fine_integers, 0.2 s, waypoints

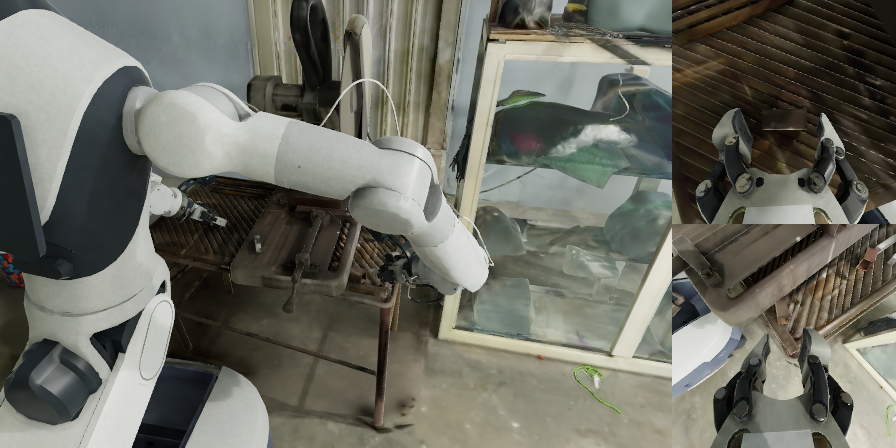R 288 -487 75, 53 66 -54, 78 -62 0, 39. L 491 46 23, 68 -30 -67, -40 -92 0, 92. Camera -541 -567 749, 81 18 -55, 22 -98 -1
28819,-48745,7516,-21951,-10574,-12069,3892,49147,4556,2251,26645,-5556,11879,9187

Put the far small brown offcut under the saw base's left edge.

28872,-48710,7455,-21961,-10579,-12076,4008,48962,4502,2126,26697,-5618,11864,9158
